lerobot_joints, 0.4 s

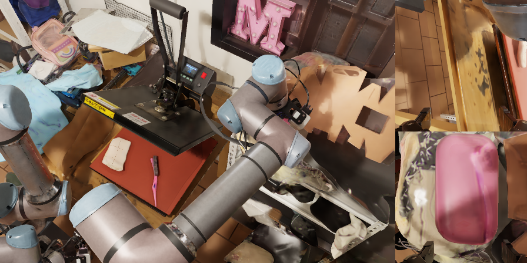R joints 73 -86 82 -101 -98 114, 585 -381 403, 20 -21 -96, 73 -62 29, 87. L joints -53 -101 147 -92 -66 -52, 71 52 69, 75 5 -66, 66 -19 73, 87. Camera -34 -444 1318, 45 26 -85, 50 -87 0
{"right_j1.pos": 73.0, "right_j2.pos": -86.5, "right_j3.pos": 82.0, "right_j4.pos": -100.6, "right_j5.pos": -97.9, "right_j6.pos": 113.8, "right_grip.pos": 99, "left_j1.pos": -52.8, "left_j2.pos": -101.5, "left_j3.pos": 146.9, "left_j4.pos": -91.8, "left_j5.pos": -65.5, "left_j6.pos": -52.1, "left_grip.pos": 99}

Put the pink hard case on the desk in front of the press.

{"right_j1.pos": 72.7, "right_j2.pos": -85.7, "right_j3.pos": 86.5, "right_j4.pos": -106.6, "right_j5.pos": -97.5, "right_j6.pos": 113.1, "right_grip.pos": 100, "left_j1.pos": -52.7, "left_j2.pos": -101.5, "left_j3.pos": 146.9, "left_j4.pos": -91.8, "left_j5.pos": -65.5, "left_j6.pos": -52.1, "left_grip.pos": 100}
